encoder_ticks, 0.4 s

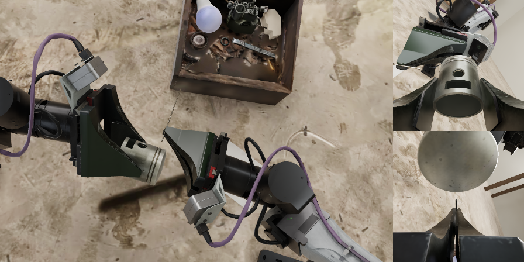R joints 61 72 36 36 -28 -58, 154 -14 265, 2 100 0, 52 -1 85, 1. L joints -63 68 34 45 20 -52, 99 22 307, 12 -98 18, -68 5 73, 57. Camera 11 3 866, 27 -9 -96, 30 -94 17
2739,2872,2461,2461,1727,1386,1,1330,2821,2435,2559,2271,1459,57

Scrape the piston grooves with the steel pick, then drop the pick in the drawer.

2727,2871,2459,2461,1735,1143,0,1323,2821,2441,2481,2244,1202,15
